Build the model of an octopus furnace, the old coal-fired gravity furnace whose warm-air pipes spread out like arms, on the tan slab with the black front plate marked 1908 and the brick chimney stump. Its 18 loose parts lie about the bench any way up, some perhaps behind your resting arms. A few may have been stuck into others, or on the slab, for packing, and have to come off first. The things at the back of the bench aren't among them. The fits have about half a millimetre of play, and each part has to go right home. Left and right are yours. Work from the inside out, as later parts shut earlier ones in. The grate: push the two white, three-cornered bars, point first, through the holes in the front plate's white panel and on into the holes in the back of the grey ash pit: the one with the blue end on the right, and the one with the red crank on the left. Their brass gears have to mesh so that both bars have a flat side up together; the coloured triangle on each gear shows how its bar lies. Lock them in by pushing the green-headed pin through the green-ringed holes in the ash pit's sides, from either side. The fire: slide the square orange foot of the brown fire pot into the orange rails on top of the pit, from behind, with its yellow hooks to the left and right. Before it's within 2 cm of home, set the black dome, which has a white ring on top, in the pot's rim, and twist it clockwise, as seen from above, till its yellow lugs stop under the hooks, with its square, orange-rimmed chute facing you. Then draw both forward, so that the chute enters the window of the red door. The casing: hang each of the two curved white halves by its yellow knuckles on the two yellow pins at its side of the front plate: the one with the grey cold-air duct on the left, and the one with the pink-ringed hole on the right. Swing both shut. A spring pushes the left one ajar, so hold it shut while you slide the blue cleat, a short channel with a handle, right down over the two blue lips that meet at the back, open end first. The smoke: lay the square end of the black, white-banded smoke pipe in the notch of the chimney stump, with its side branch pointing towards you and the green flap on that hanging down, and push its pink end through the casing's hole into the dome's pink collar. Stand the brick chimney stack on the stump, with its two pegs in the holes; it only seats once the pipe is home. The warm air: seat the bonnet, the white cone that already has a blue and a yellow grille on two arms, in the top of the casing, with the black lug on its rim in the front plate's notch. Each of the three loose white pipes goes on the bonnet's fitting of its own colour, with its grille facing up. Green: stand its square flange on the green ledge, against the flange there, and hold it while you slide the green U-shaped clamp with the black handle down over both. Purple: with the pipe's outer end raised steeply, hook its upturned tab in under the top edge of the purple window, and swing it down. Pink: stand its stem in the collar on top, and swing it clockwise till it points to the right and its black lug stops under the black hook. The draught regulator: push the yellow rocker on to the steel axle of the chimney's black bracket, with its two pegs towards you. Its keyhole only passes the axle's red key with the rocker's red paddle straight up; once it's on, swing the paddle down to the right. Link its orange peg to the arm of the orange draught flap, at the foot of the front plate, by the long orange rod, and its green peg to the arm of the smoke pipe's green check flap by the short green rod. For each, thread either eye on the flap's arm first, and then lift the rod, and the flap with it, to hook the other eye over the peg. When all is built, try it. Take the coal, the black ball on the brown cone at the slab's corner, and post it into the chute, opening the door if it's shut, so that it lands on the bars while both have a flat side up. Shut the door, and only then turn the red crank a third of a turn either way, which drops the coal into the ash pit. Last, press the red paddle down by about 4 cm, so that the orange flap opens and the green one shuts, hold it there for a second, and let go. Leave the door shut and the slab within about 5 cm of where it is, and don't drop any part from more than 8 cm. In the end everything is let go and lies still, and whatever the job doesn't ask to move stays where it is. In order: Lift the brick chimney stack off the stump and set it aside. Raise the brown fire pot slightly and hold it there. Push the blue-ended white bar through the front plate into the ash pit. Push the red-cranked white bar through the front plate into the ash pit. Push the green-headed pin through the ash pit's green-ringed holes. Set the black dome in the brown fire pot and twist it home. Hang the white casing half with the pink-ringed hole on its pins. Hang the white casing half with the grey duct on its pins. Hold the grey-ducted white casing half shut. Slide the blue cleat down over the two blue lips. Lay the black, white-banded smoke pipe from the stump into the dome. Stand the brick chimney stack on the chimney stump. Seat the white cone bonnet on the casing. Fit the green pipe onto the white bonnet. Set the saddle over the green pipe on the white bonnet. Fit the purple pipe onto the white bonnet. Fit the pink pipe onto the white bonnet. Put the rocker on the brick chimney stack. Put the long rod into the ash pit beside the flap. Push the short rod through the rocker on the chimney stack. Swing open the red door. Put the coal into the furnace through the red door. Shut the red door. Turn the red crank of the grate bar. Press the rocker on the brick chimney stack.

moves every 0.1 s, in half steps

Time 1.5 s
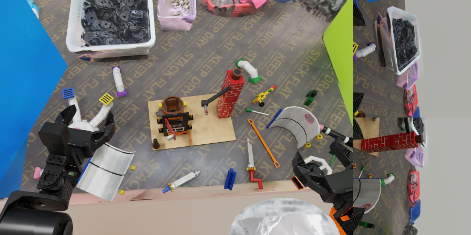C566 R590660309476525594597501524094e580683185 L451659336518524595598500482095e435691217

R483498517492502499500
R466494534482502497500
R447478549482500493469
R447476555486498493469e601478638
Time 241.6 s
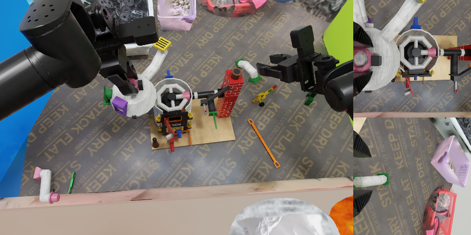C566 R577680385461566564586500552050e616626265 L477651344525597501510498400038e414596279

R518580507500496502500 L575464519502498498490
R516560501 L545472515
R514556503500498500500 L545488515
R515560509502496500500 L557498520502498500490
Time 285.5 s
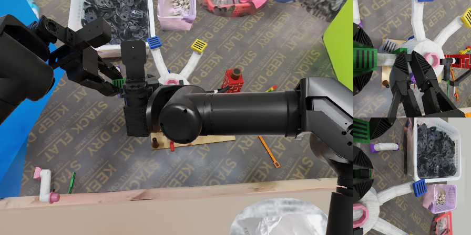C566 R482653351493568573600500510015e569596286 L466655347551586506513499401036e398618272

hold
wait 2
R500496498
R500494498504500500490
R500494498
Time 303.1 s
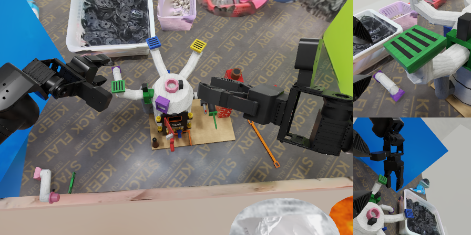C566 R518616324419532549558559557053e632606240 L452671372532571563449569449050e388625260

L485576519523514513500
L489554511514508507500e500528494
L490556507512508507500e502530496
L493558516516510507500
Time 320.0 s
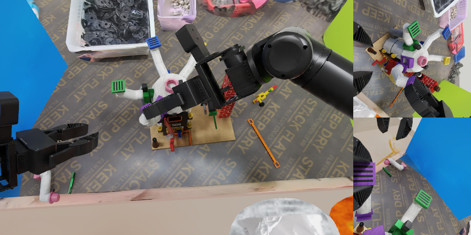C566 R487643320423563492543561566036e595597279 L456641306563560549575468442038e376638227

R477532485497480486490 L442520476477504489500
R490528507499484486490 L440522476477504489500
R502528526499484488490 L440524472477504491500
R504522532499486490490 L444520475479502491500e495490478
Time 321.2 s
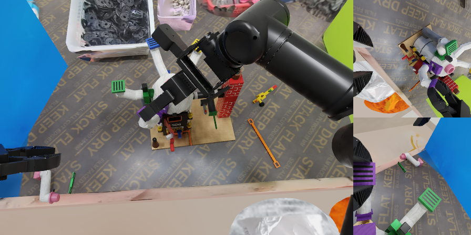C566 R485650322433571480539558572036e579596284 L435649296573562528566444450038e373631216

Re500484496 L488506495496502500500
L488506495496502500500
L490506493496500500500
L492506495496500500500
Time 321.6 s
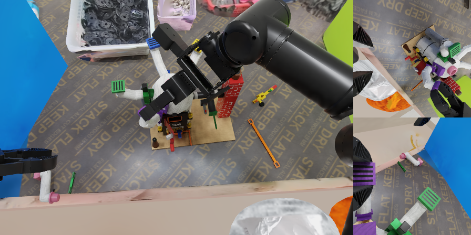C566 R485649323433571480539557572036e579594284 L433650295574563526566443451038e373630215

L496502496
hold
hold
hold
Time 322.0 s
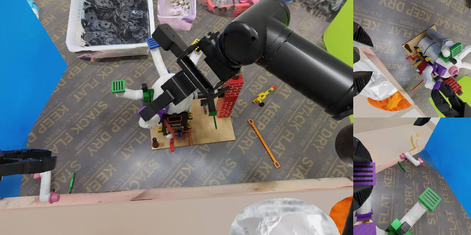C566 R485650323433571480539557572036e579594284 L433650295574563525566442451038e373629215

hold
hold
R502500506
R505502510
R507502512
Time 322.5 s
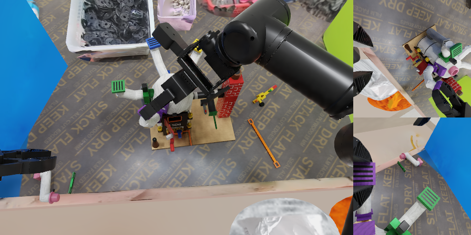C566 R485650323433571480539557572036e579594284 L433650295574563525566442451038e373629215

R507502510
R507502512
R509502511
R509502511
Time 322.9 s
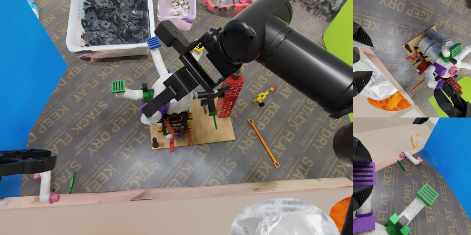C566 R486650325433571479538558572036e578594284 L433650295574563525566442451038e373629215

R507502514
R507502516
R504500508
R502500506
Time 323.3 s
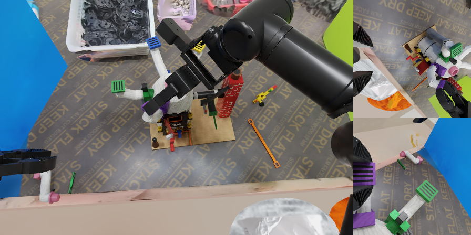C566 R487650326433571479539558572036e577594284 L433650295574563525566442451038e373629215

R500498502504502500490
R500494500506500498490
R500492500
R500494500
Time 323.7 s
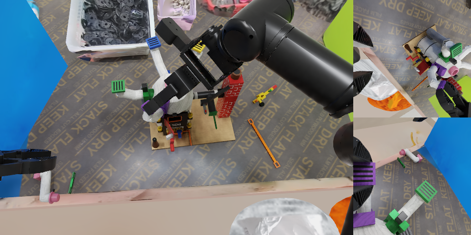C566 R487649327434572481539555573036e578593284 L433650295574563525566442451038e373629215

hold
hold
R498502496508500498490
R496504494514500493490
R498502492514500493490
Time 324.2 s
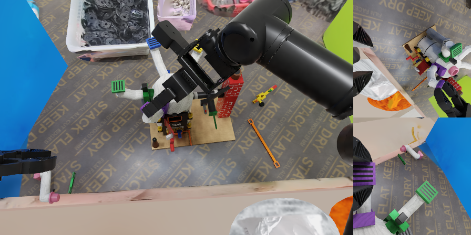C566 R486650326435575484541551576036e579593283 L433650295574563525566442451038e373629215

R498502494512500493490
R498502494514500493490
R496502494514500493490
R498504494514500493490
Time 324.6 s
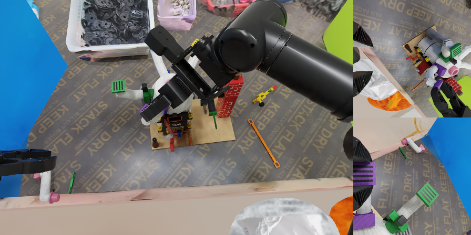C566 R486651324440580492543541580036e581591282 L433650295574563525566442451038e373629215

R498506494514500493490
R498506494512500493490
R498506494512500493490
R498508494514500493490
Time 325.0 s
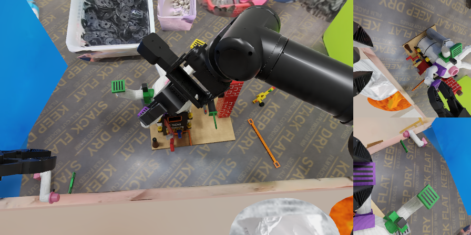C566 R485652323444583499545531584036e582589282 L433650295574563525566442451038e373629215

R498506494514500495490
R498506494514500493490
R498508496514500493490
R498506496510500495490
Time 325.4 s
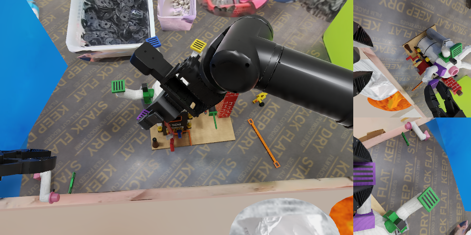C566 R484654321448585507546521586036e583588281 L433650295574563525566442451038e373629215

R498508496510500495490
R498508496512500493490
R498506498510500495490
R500506498510500495490
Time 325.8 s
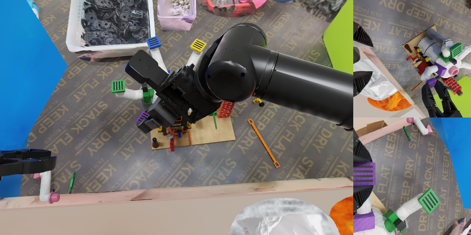C566 R484655321451586513547514587036e583587281 L433650295574563525566442451038e373629215

R498508498512500495490
R498508498512500495490
R498508498512502493490
R498510498512502493490
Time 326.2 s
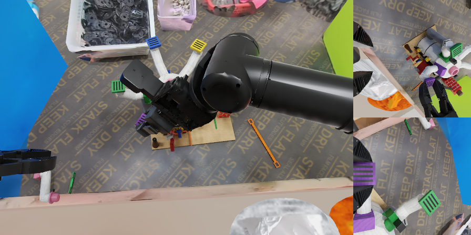C566 R483657320454587520547505588036e582587280 L433650295574563525566442451038e373629215

R500510498512500493490e498506504
R500506500506500498490
hold
hold
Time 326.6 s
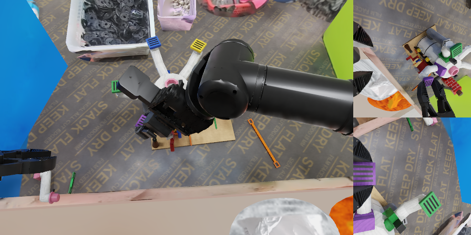C566 R483658320456587523547501588036e582588281 L433650295574563525566442451038e373629215

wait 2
R500500502500500500516
R500500500500500500516
R500500500500500500514
R502500500500500500507
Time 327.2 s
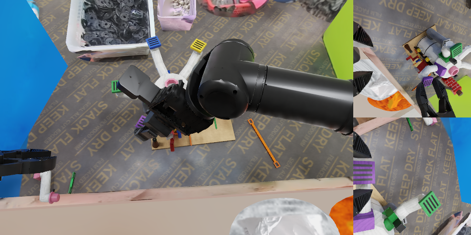C566 R483658320456587523547501588049e582588281 L433650295574563525566442451038e373629215

hold
hold
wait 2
R504492496
R510482495
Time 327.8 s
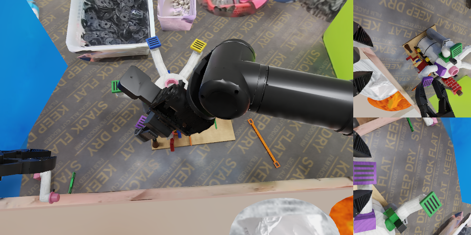C566 R484657319456587523547501588051e583587280 L433650295574563525566442451038e373629215

R518462493
R523448489
R514464493
R504486500
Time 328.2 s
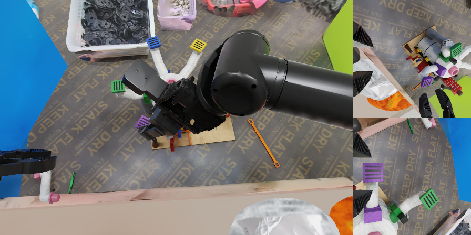C566 R487650318456587523548501588051e586584278 L433650295574563525566442451038e373629215

hold
hold
R504498498502492498500 L496512496500506504500
R508498498504484498500 L492522495503512510500
R516498499506474498500 L489534489505522518512
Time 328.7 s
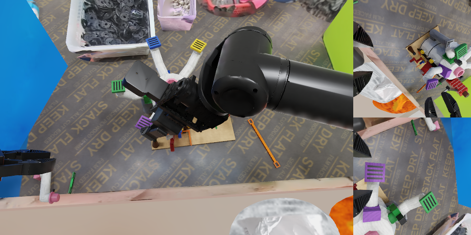C566 R488650318456587522542499591051e586584278 L431653294573565523566445449038e373628215

R526500496506466496500 L487542487505528524512
R532500494506464496500 L491548485506530526509
R534500494506466498500 L491550483505530524500
R538502494506466496500 L491552481505532524500
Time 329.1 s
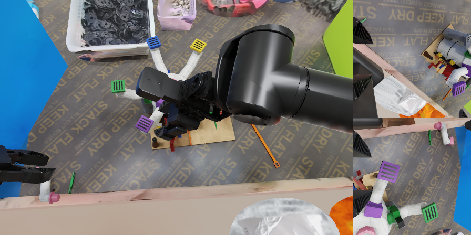C566 R495650317454588514515493599051e593587276 L427663292563577511561460432049e373627215

R540502493506464496500 L489552481505532524500
R540502493506464496500e543518483 L489552481504530524500
R544504495506466496500e543518481 L487552481504528524500
R540504492506466498500 L487550481505530524500
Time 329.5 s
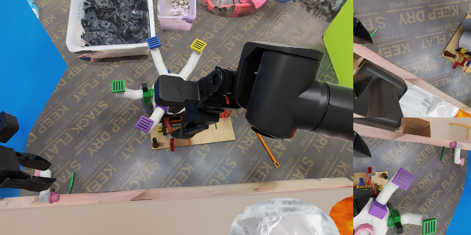C566 R502650317454588507492488599051e600590273 L424671290551586504553472420049e372626213

R542506493506466496500 L487550481505530524500
R542504495506466496500 L487552481504530524500
R542504497506466496500 L487550483504530524500
R544504497506466496500 L487550483504530524500
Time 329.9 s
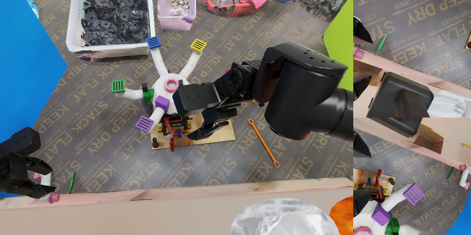C566 R510650315456590499466484593051e607592269 L420681288535594499539485409049e372625212

R544504499506466496500 L487552481503530522500
R544504501506466496500 L487552479503530522500
R544504501506466496500 L487552479503528522500
R544504501506468496500e518530495 L489552479503528522500
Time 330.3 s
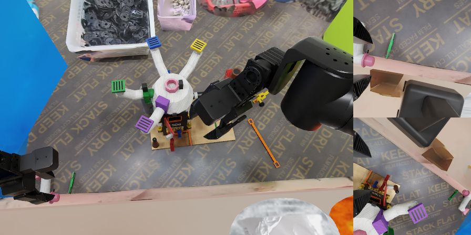C566 R520651314461592491440482578051e612595266 L416692285516599498519495402049e372625211

R540504501506470496500e514528497 L491548481501526520500
R524502500504480500500 L495532484501518514500
R518500503502484500500 L495526488501514512500
R518500501502484498500 L495524490503514510500
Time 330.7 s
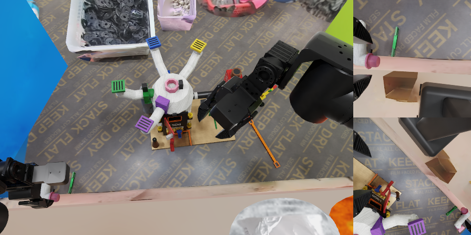C566 R525651314464593488428481567051e613598266 L414698283505600499507499400049e372625211

R516502503504486498500 L497524490501514508500
R512502501502488500500 L497520490501510508500
R510500501502492500500 L498516494500508506500
R508500503502496500500 L502512494500506504500
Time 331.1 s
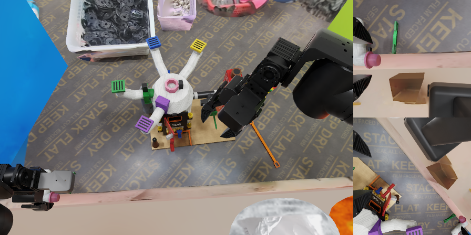C566 R528651314466593487423480560051e614599266 L413701282499600500500500400049e372625211

R508500501502490498500 L502506496
R512500501502482498500 L504502496
R512500501504480498500
R510502503504484498500
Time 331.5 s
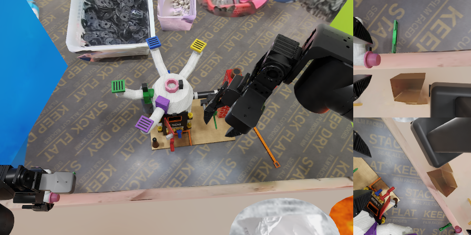C566 R530651314469594485416480550051e613599267 L413702282499600500499500400049e372624211

R504500502502492500500
hold
hold
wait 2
L500510500
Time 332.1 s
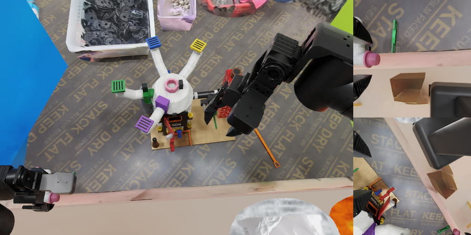C566 R530651314469594485415480548051e613600267 L413702282499600500499500400049e372624211

L498520500
L498530498500502500500
L498534496
L500530496
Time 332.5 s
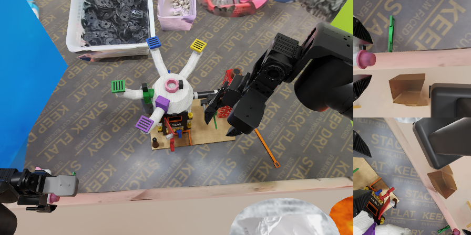C566 R530651314469594485415480549051e613600267 L413707281499600501498501400049e372625211

L498518498
L498514498500500498500
L500514500
L498516498
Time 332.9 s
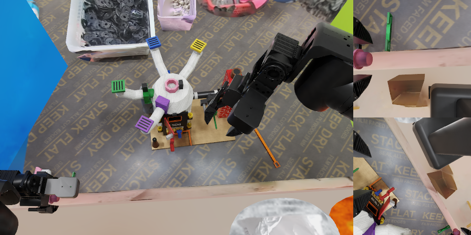C566 R530651314469594485415480549051e613600267 L413710281499600501498501400049e372625211

L498516500
L500516500
L500516498
L500510498500500500460
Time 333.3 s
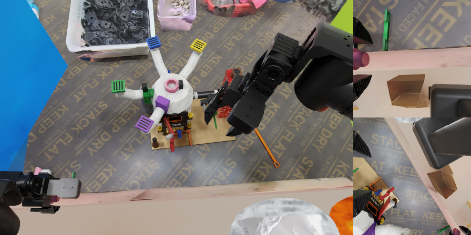C566 R530651314469594485415480549051e613600267 L413713281500600501498501400046e372625212

L500504498500500500460
L500500500500500500460
L500500500500500500475
L500500502500500500475
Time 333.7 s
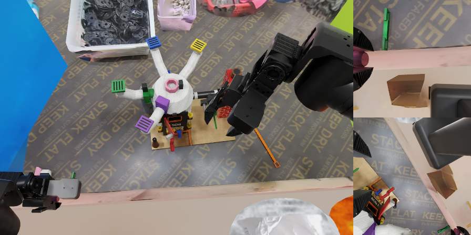C566 R530651314469594485415480549051e613600267 L413714281499600501498501400025e372625212

L500500500500500500475
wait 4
R492524497 L502476500500502502490
R484546493 L504450500502506502490
R489538491 L511446509506522504490
R498516494 L515458511508534507490
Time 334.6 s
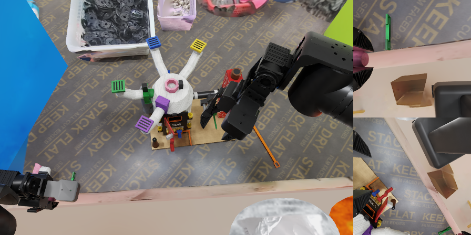C566 R528657314469594485415480549051e612601268 L414706281497600503488502401025e372625210

L515472509508536507490
L514480505506536508490
L512484505507536510490
L514484505509538509490
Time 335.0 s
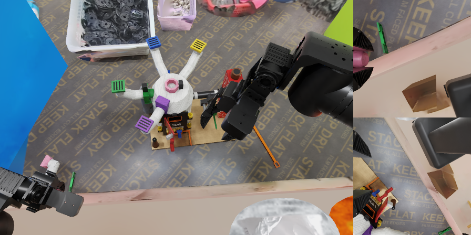C566 R528657314469594485415480549051e612601268 L417702283492599509462506408025e373625208

L514482505506536508490
L512482505506536508490
L513482509509536509490
L512482507509536509490
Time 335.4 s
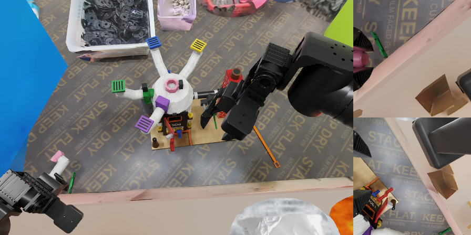C566 R528657313469594485415480549051e612601268 L420699283490598516439507421025e373624207

L514484507506538508490
L514484507506536508490
L515484511509536509490
L519484511509536509490
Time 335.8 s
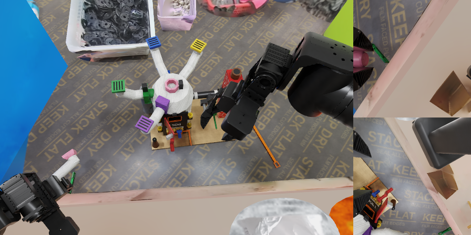C566 R528657313469594485415480549051e612601268 L423696284489597523420505440025e373624207

L523486511508538507490
L525486510508538507490
L523486511509536509490
L523486513509536509490
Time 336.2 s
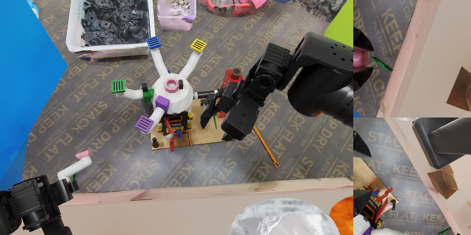C566 R528657313469594485415480549051e612601268 L427694286490595530408503460025e372623209

L523488511509538509490
L523486511509538509490
L523486511507538510490
L523486513508538507490
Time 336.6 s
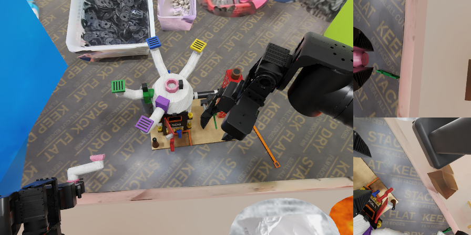C566 R528657313469594485415480549051e612601268 L432692287495593538400498490025e372622214

L521486513508536507490
L521486511509536509490
L523486513509536509490
L525486510509536509490
